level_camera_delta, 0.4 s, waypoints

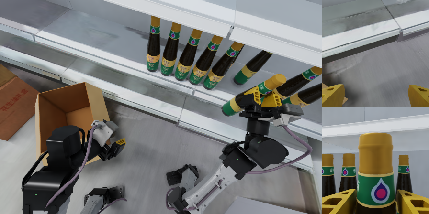R 356 299 228, 12 -44 89, 99 0 -13, 41. L -121 511 134, 52 58 62, 77 -1 -64, 65. Camera 905, 10 88 46, 99 -11 0

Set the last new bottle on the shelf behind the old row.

R499473496509503498459 L500500500500500500501
